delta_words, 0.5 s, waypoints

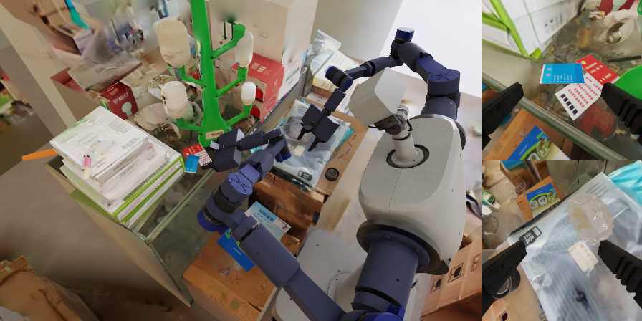R 271 897 797, -45 83 -32, -41 12 90, 74. L -126 824 658, -82 56 10, 12 -1 99, 82. Camera 874, 0 79 62, 100 0 0

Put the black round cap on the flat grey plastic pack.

R right 84 up 6 near 86 tipaway 3 cw 37 tipright 22 open 2 L right 0 open 1
